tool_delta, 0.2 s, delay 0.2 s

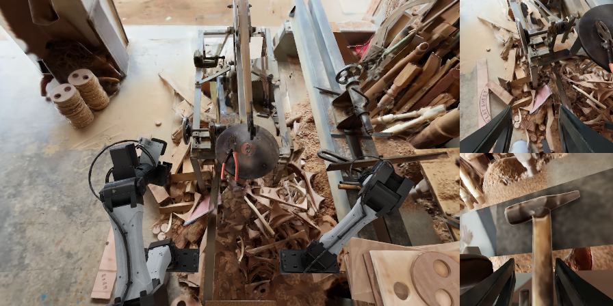R 668 1037 406, 60 77 21, -8 32 -94, 42. L -214 696 349, 19 72 67, 96 -1 -27, 50. Camera 923, 1 87 49, 100 -1 0

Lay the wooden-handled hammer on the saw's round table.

R492507506498498498499 L500500500500500500501
